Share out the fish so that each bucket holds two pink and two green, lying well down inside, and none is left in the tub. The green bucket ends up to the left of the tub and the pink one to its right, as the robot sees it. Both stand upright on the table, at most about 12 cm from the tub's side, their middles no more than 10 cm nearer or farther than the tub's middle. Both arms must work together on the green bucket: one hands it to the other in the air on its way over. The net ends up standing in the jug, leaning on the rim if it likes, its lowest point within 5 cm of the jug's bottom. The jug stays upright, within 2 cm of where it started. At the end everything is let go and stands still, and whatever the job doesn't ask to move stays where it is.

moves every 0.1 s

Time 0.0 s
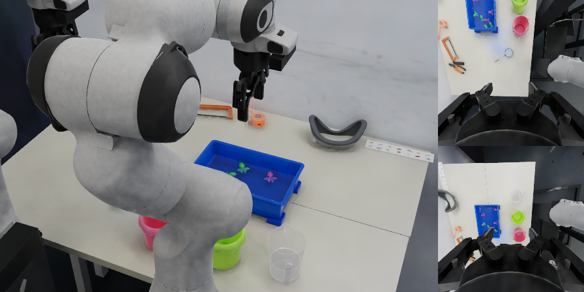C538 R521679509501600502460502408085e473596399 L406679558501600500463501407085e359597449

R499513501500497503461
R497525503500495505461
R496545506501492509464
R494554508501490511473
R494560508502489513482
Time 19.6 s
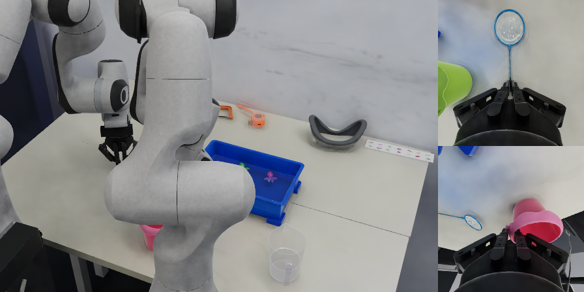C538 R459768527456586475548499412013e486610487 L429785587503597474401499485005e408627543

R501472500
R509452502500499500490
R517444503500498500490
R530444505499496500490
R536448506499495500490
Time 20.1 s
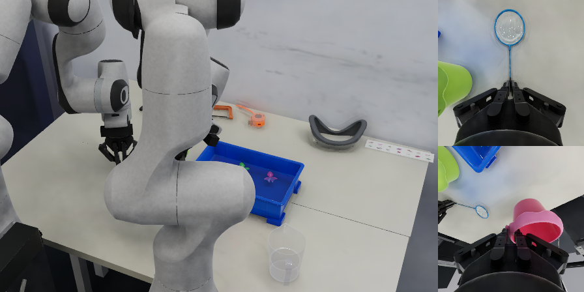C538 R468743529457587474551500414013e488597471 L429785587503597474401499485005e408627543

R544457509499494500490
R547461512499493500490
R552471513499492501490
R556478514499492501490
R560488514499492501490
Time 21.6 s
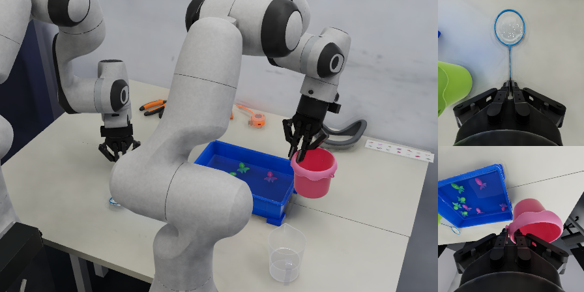C538 R556743546472586458582499443013e515620491 L429785587503597474401499485005e408627543

R538549511500494500490
R523548509501496500490
R511547506
R503534503
R501520503
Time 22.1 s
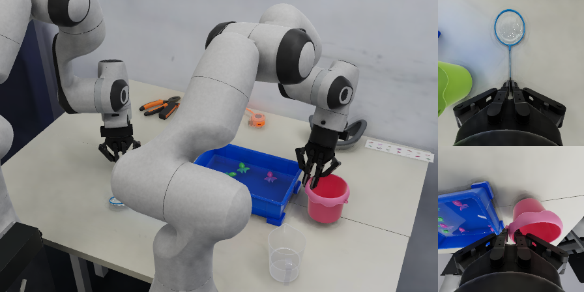C538 R565765547474586457585499447013e523638499 L429785587503597474401499485005e408627543

R500510503
R499510502
R500509501500500500525
R500504502500500500525
R500499503500500500524
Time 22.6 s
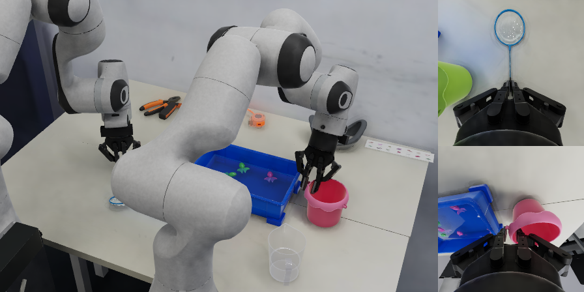C538 R565768548474586457585499447026e524640499 L429785587503597474401499485005e408627543

R499499501500500501516
R499501500500500501508
hold
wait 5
R503488506 L501486500
R506476512 L502472499500499500495
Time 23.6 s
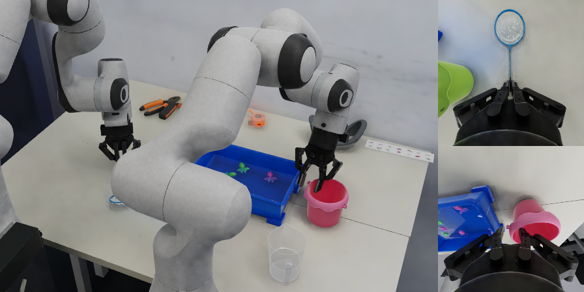C538 R565766550473586457585500447038e524639499 L430782587503597475401499485005e408624541

R513458515 L507450492499495503495
R517449512 L511441486499492507495
R521456484 L520440481499490510495
R521467458 L523444479499488511495
R521477441 L521447479499488511495
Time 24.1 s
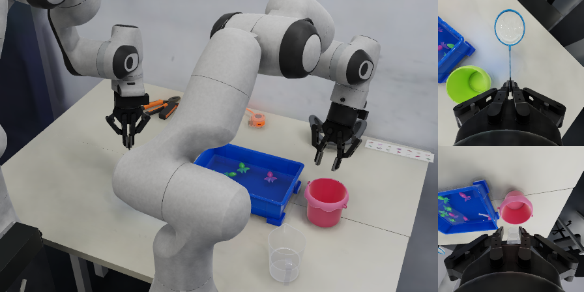C538 R575745542472586457585500447038e525629492 L439753579495596473407486467005e405606523

R520476445 L521445480500487511495
R519474449 L523445478499486511495
R518475448 L525447476499486512495
R519476448 L530453474499483514495
R519476449 L535456471499481516495
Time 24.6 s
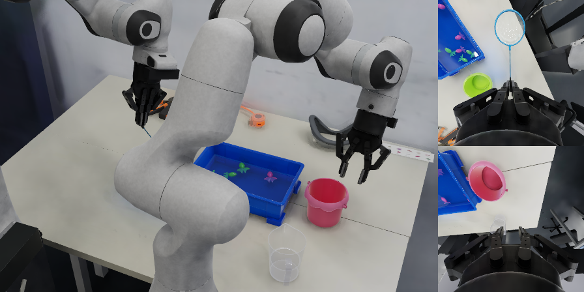C538 R585731514472586457585500447038e524613478 L452725566481593470426466442005e402598509

R514482462 L540465465498479518495
R509488473 L543471464498477519495
R503496489 L546483463498476519495
R500499496 L548489462497475519495
L548496461497475519495
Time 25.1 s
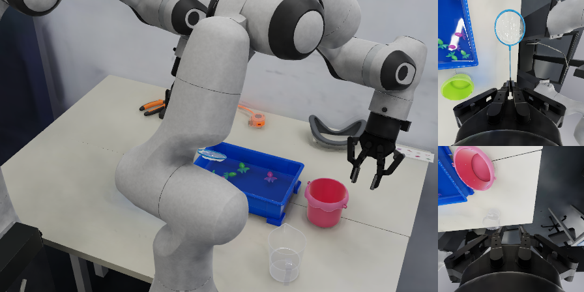C538 R588726505473586457585500447038e523608472 L474714545466583456475447419005e413603508

L548497462498475519495
L548499462498475519495
L548498461497475519495
L549499461497475519495
L549499461498475519495
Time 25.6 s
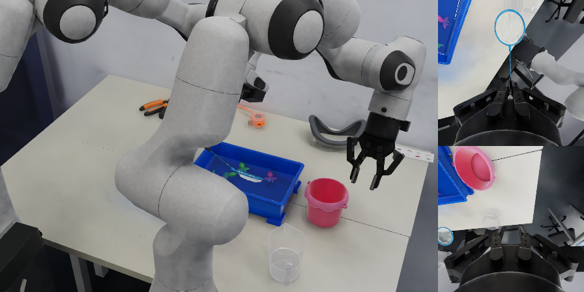C538 R588726505473586457585500447038e523608472 L498713523463569438535448422005e429617510

L549499461498475519495
L549499461498475519495
L549500461498475518495
L549500460498475518495
L548501460498475519495
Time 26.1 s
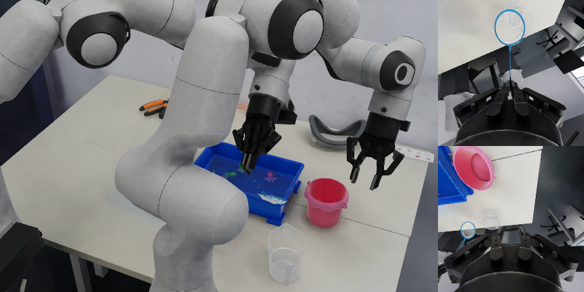C538 R588726505473586457585500447038e523608472 L522713501475557422582470452005e439629509

L549502460498475519495
L549504461498475518495
L547503461498476517495
L536502470498482513495
L526502478499487509495
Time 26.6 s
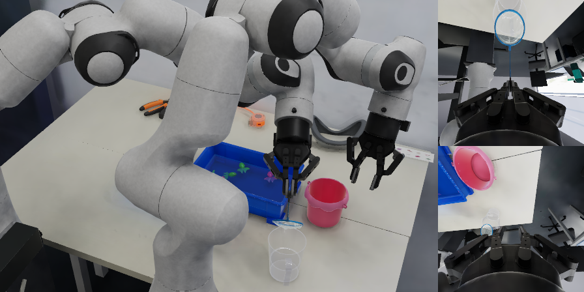C538 R588726505473586457585500447038e523608472 L543715482492550414599499490005e444635505

L513501492499493505495
L504500497
hold
hold
L501499498
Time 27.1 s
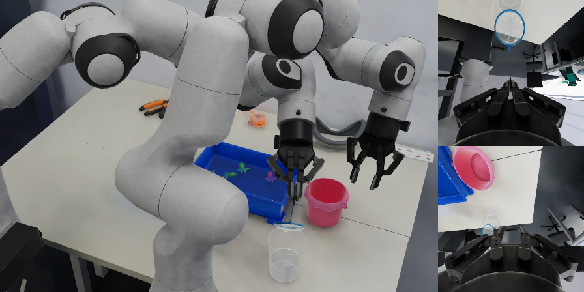C538 R588726505473586457585500447038e523608472 L545715481494550413600502494005e444636504

L501499498
hold
hold
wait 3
L500512499
L500523499
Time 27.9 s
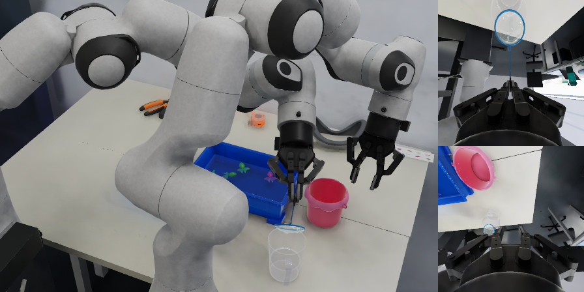C538 R588726505473586457585500447038e523608472 L545718481494549413600501493005e445637504

L501534500
L501533500
L501531500
L501531500
L501529500
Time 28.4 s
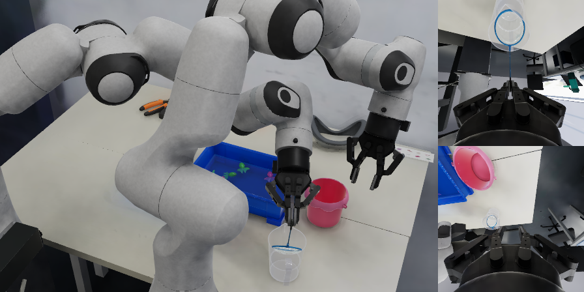C538 R588726505473586457585500447038e523608472 L544736481494550413600502493005e448646505

L501527500
L501519500
L502514500
L501506501500500499530
L501504502501500500530
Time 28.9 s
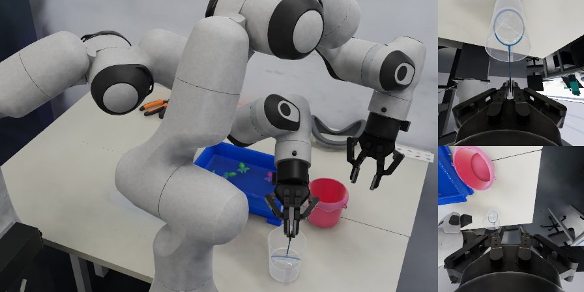C538 R588726505473586457585500447038e523608472 L545743481494549413600501493012e450652505

L500503501501500500527
L500500500500500500519
L500499500500500500510
hold
hold
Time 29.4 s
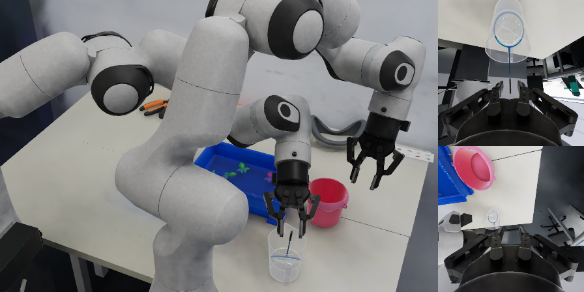C538 R588726505473586457585500447038e523608472 L545744481494550413600501493035e450652506

hold
L500492510
L501484520
L497478539503502500500
L493480550507503500500
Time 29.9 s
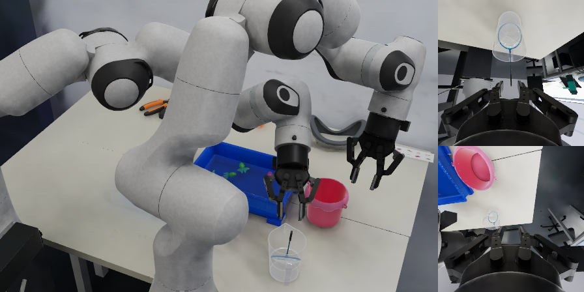C538 R588726505473586457585500447038e523608472 L545738492493553415600501492035e448651509

L483499553516506500500
L476516549522509499500
L473526545525510499500
L473526545525509499500
L471524549525509499500
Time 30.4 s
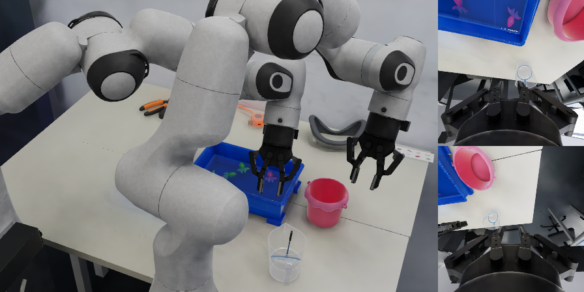C538 R588726505473586457585500447038e523608472 L533746520484582446597504477035e447643506

L471523549524509499500
L472524548525509499500
L472524548525509499500
L473523547524509499500
L474521547523509499500
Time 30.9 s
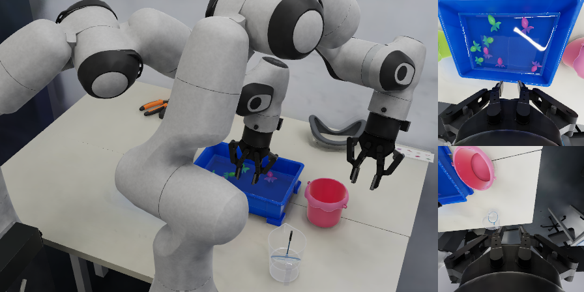C538 R588726505473586457585500447038e523608472 L520758547482598490593514465035e446635498

L480516536518507499500
L485511524513505499500
L494503511506502500500
L498500505
L501498501
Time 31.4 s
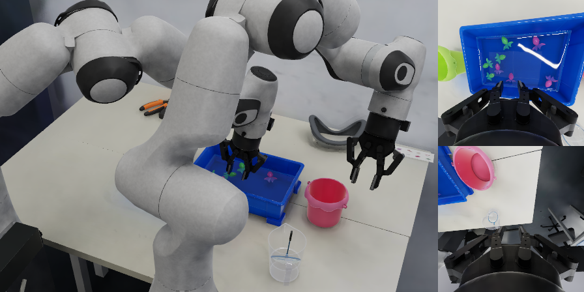C538 R588726505473586457585500447038e523608472 L516762556483598506591518462035e446635495

hold
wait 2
L500508500500507500506
L500517499500514500506
L498533500501515499506
L496541501500514499500
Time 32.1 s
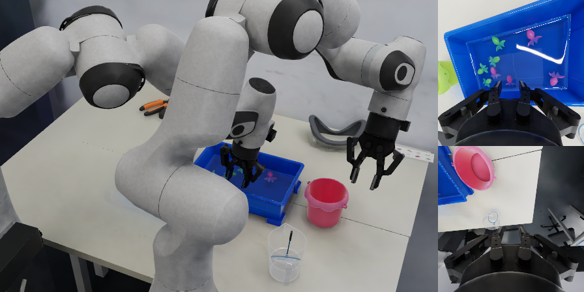C538 R588726505473586457585500447038e523608472 L515772556484598509582519446041e448638495

L496534503500507499500
L498522503
L501506502500500500460
L502502499499500500460
L501500499499500500463
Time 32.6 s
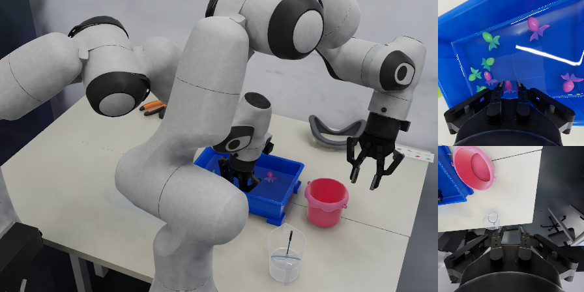C538 R588726505473586457585500447038e523608472 L514780557484598510580518443024e449644497

L501500500500500499472
L500500500500500499481
L500500499500500500488
L499500499500500500488
L500500499500500500488
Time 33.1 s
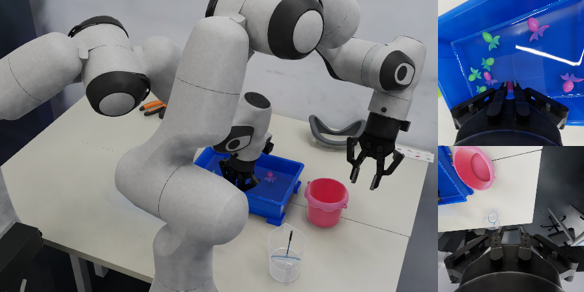C538 R588726505473586457585500447038e522607472 L514780557485598510580518443012e449643497

hold
hold
R492506510503499498514 L502487499
R485511520506499497514 L504474498
R471519533510500495511 L496455503499500500490
R467523538512500494500 L485448509499500499490
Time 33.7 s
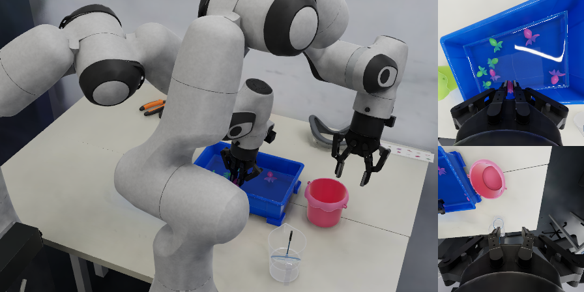C538 R581732515479592466586500448052e519606472 L514767557486599509580517443012e446636497

R465526541514499493500 L464465522499500498490
R464526542514499493500 L450485530498500497490
R465525543514499493500 L444499535498501496490
R465525542514499493500 L449494533497501495490
R465526543514500493500 L452489530497500495490
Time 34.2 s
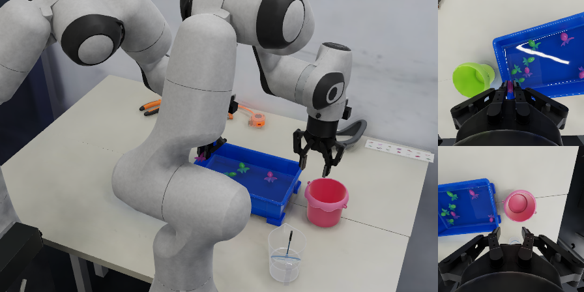C538 R563745539494599490587500451052e513605475 L490758574492600505581509442012e434621505

R466527543514500493500 L451491530497500495490
R466527543513499493500 L450495531497500496490
R466526543513499493500 L452494530497500496490
R468525542513500494500 L466494523498500496490
R469525541513500494500 L476495515499500497490
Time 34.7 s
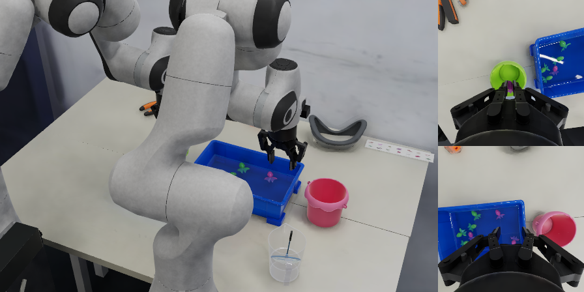C538 R545758562507599514588500452052e508612486 L466755590499600500582501442012e424614516

R478519531510500495500 L491499505
R484514524507500496500
R496505511503500498500 L502500500
R501501504
R503500499
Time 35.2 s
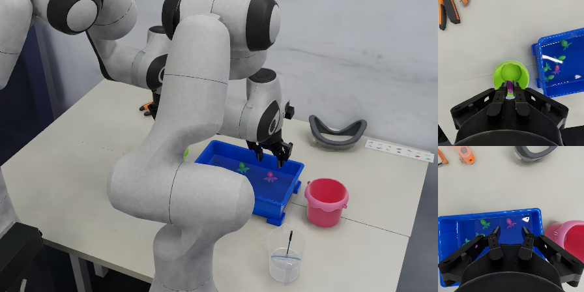C538 R540762570512597522588500453052e504617493 L465755591499600500582501442012e423614517

hold
hold
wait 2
R490500505 L500514499
R480500509 L499527497
R463500517500499500500 L500540498
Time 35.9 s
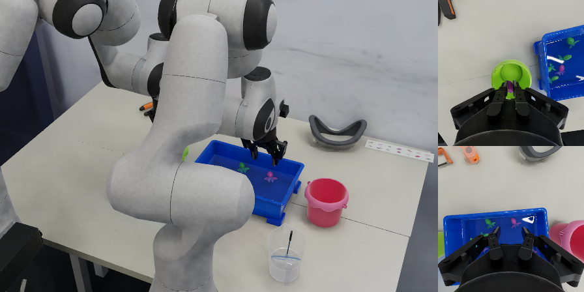C538 R534762573512597522588500453052e502618494 L465762590499600500582501442012e425618519

R456501520500498500500 L501542500
R464516522 L502532501
R476530520 L501523501
R495539515 L502508500500501499514
R503536512 L501501501500501499509
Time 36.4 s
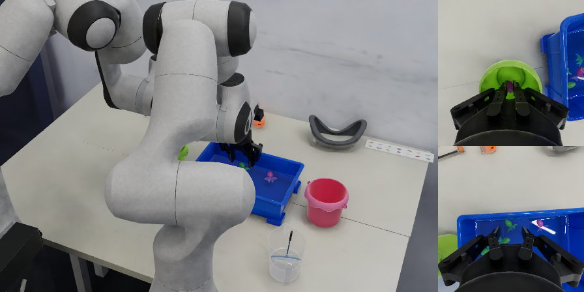C538 R520774582511597522589500455052e494627502 L465775590499600500581501442016e429626524

R506524508 L501499501500500500508
R503518507
R500509505500499500460
R499504502500499500460
R501500501500500500460
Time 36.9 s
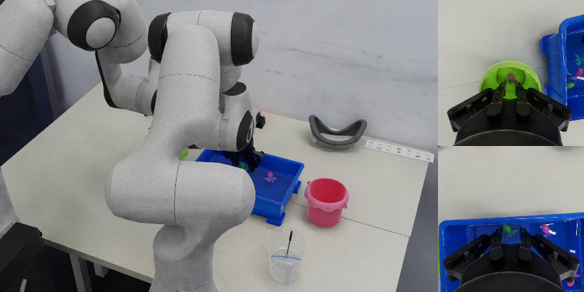C538 R522780584511597522589500455036e496634505 L465775590499600500582501442020e429626524

R501500500500500500460
R500500500500500500468
R499500500500500500468
R500500500500500500468
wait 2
R499488497
R498476495
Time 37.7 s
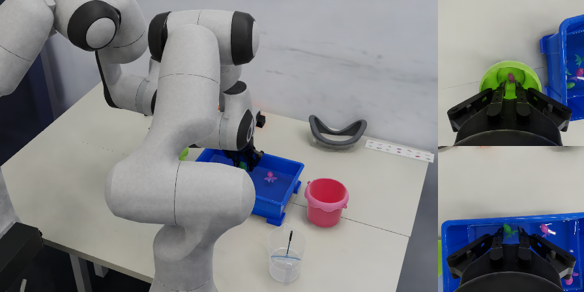C538 R521778584511597523589500455032e496631504 L465775590499600500581501442020e429625523

R501459486 L500486500
R506452480498500500490 L500473500
R525464472496500501490 L504452496499504501523
R541480469495500502490 L508444494499507502523
R553494468494500503490 L522466488500517506520
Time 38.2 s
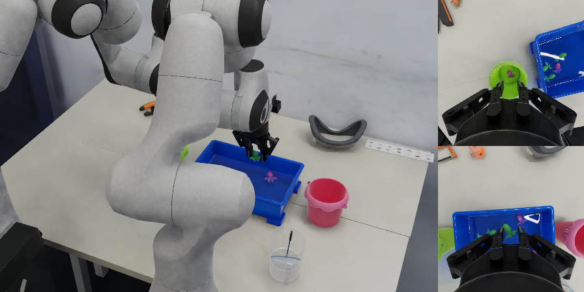C538 R533761571509598517589499454032e502615492 L468756589497600500575503434037e425617517

R550496469494499503490 L532492484501527509511
R544492473495499503490 L539513483501529510500
R544492472495500503490 L538512486501528509500
R547494470494500503490 L534506489500528509500
R549493471494499503490 L535507487501529509500
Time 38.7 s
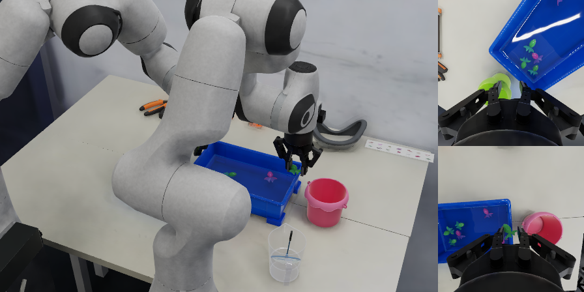C538 R559758554504600506589499455032e516612483 L487759580482598509528514405044e434622510

R546492474495499503490 L537509486501528509500
R543494474495500503490 L536509486501527509500
R532496480496500502490 L526506491500521507500
R523497488497500501490 L518504495500514505500
R509500497 L507502499499507502500
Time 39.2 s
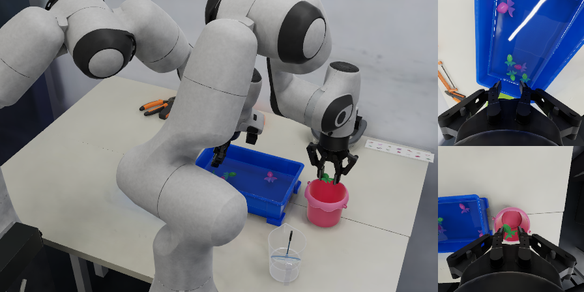C538 R576755542500600499589500455032e523612478 L501763574475595520488517402044e441630506

R502501500 L502500500
hold
hold
hold
hold
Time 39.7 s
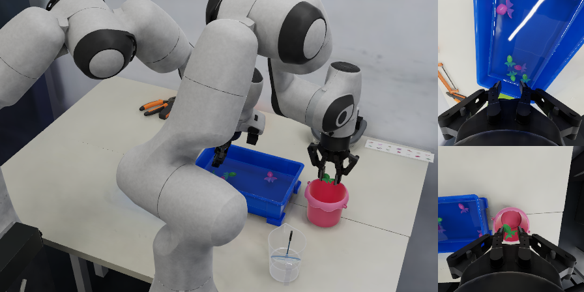C538 R577755542500600499589500455032e523612478 L501763574475595520487517402044e441630507

hold
hold
hold
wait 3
R500512498 L499500503495503498500
R500523497 L497500506490507496500
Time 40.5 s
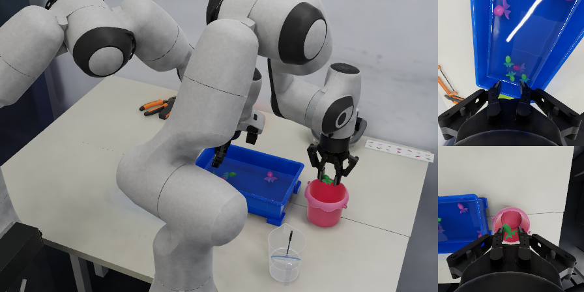C538 R576757542500600499589500455032e524613479 L501763574477596515484512402044e439630509

R500534497 L493500513484511492500
R501535499 L491501514480514490500
R501526500 L492510510478515489500
R501519501 L493518508479514491500
R501507501500500501514 L498532501488508495500
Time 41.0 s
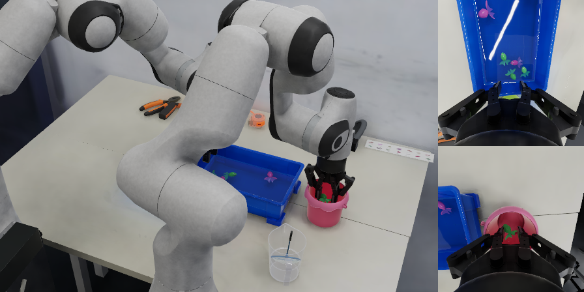C538 R576772541500600499589499455032e529622484 L496767580492598485461483410044e430632527

R501501501500500501508 L501540495497502499500
R500498501500500501508 L503534490
R499499500 L502523494
L498507503500499500460
L499502504500500500460
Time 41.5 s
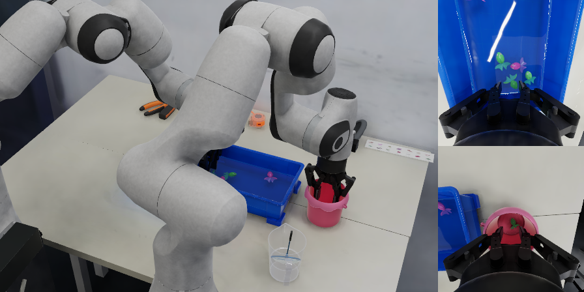C538 R576772541500600499589500455040e529622484 L496780578492598484460482410035e432640531

L501500501500500500460
L501500499500500500469
L500501500500500500478
L500501500500500500487
L500501500500500500488
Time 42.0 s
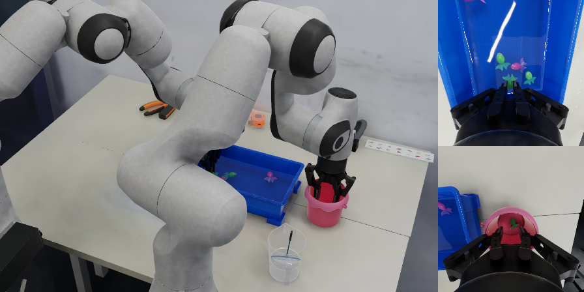C538 R576772541499600499589500455040e529621483 L496779578492598484460482410012e432639530

L500501500500500500488
R500487500 L501486503
R500474500 L502472505
R492458505502500499512 L498448508
R484453510503500498512 L492438509501500500490
R466477522505501497509 L480437508503500499490
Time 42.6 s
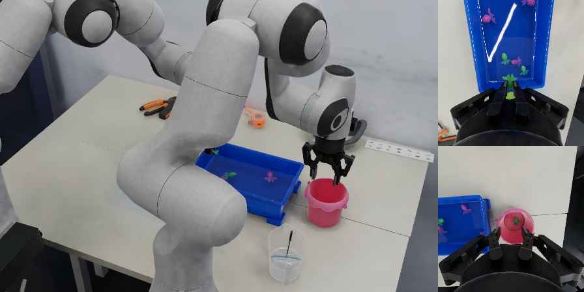C538 R572755545501600503589500455051e523613479 L495758582493599485460483410012e426627527

R455501531507501496500 L471442507504500499490
R449518537509501496500 L457458507506500499490
R453516535509501495500 L450469511508501498490
R459509533508501495500 L448506511507501497490
R458509532508502495500 L452533510507500497490
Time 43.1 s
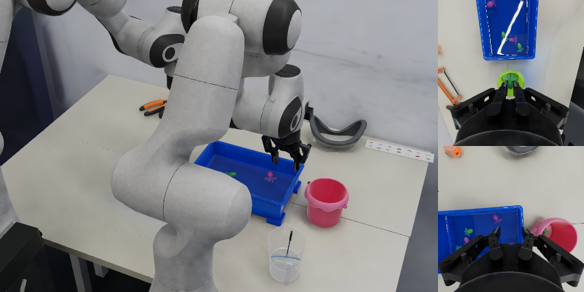C538 R548760564509598517589500454052e513614487 L472745588497600496459495409012e413609521

R467510525506501497500 L468542508505500498490
R478508518504501497500 L481530505504501498490
R496502508 L495506502
R501500503
L501498499
